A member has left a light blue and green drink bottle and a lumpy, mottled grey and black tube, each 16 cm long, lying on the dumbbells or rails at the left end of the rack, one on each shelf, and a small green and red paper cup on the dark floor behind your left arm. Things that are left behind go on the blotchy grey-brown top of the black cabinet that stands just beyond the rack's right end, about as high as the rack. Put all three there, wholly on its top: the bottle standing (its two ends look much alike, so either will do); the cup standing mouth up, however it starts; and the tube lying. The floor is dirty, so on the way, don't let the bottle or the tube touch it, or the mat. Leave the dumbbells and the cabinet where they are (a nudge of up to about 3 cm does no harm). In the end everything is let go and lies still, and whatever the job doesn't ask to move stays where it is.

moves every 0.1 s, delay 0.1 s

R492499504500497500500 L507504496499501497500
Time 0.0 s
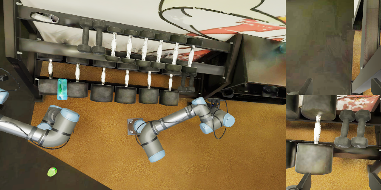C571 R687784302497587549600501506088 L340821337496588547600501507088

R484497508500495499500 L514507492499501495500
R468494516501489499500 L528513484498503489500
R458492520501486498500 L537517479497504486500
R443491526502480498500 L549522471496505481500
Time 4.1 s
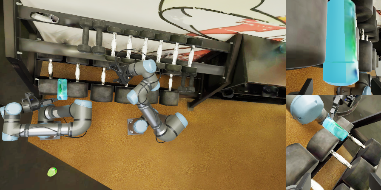C571 R515773338431572498445448566088 L428842306584538540546413485088

L521509510
L516508507
L515507506
L509505504
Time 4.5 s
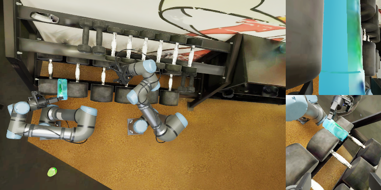C571 R515773338431572498445448566088 L436846310584538540546413485088

L504502502
hold
hold
hold
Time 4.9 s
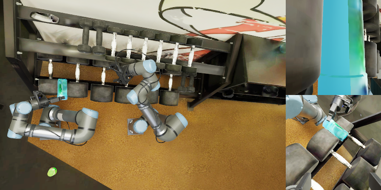C571 R515773338431572498445448566088 L437846311584538540546413485088

L500500499500500500460
L500500500500500500460
L500500500500500500460
L500500500500500500460
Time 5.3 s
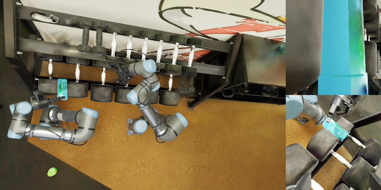C571 R515773338430572498445448566088 L437846311584538540546413485070

L500500500500500500460
L500500500500500500460
L500500500500500500460
hold
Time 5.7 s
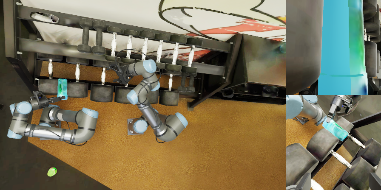C571 R515773338430572498445448566088 L437846311584538539546413485068

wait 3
L498493499
L497486498
L493475497
L492469496
L492459496499501500490
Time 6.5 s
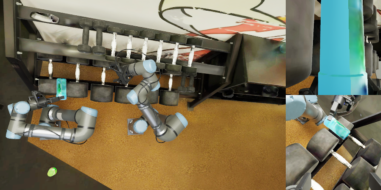C571 R515773338430572498445448566088 L436841310584538540546413485068

L495452495498502500490
L507448497493507499490
L518448499489510498490
L528450503485513497490
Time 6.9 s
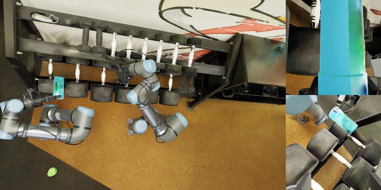C571 R515773338430572498445448566088 L436823308586539533545412487068

L529453505485513498490
L535456507485514498490
L538457509485514499490
L544459511484514499490
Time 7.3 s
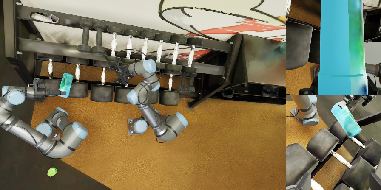C571 R515773338430572498445448566088 L448806310591541510541409497068

L549459513484515499490
L556462513484515500490
L559464513485515501490
L560469512486514502490
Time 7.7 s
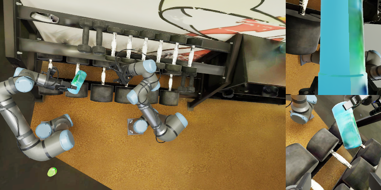C571 R515773338430572498445448566088 L466792315591540485541409508068

L559472511487512501490
L551479509489510501490
L544484507491508501490
L530491505494505501490
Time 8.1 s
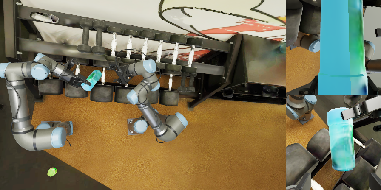C571 R515773338430572498445448566088 L486782318586537465544412516068

L522493503496503501490
L510497502
L505498501
hold
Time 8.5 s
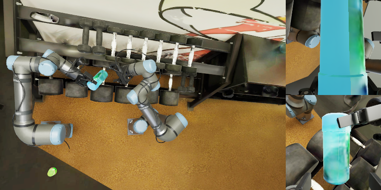C571 R515773338430572498445448566088 L493780319584536460546413519068

hold
R495505499
R490511497500501499500
R481521496
R477526496
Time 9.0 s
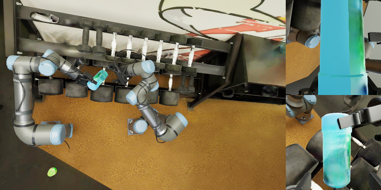C571 R512775337431572499445449566088 L494780319584536460546413519068

R474529498500501499500
R474529499
R478525500
R482521500
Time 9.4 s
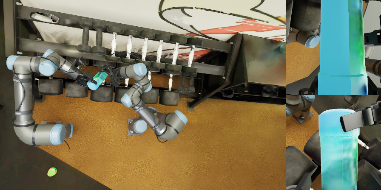C571 R503785336431573500446449566088 L494780319584536460546413519068

R487516500
R488514500
R493509501
R496505501
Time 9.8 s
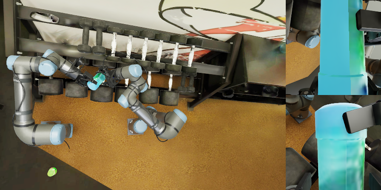C571 R498790336431573500446449566088 L494780319584536460546413519068

R499502501500500500460
R500502500500500500460
R500501500500500500460
R500500500500500500460
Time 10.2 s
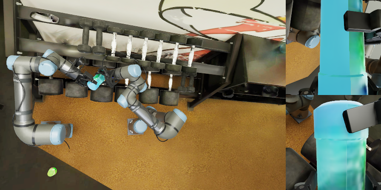C571 R498791336431573500446449567070 L494780319584536460546413519068

R500500500500500500460
R500500500500500500460
R500500500500500500460
hold
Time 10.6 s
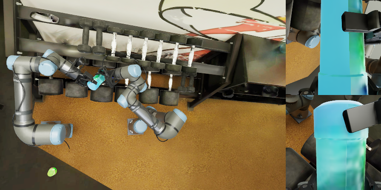C571 R498791336431573500446449567067 L494780319584536460546413519068

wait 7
L500500500500500500516
L500500500500500500516
L500500500500500500516
L499500499500500500511
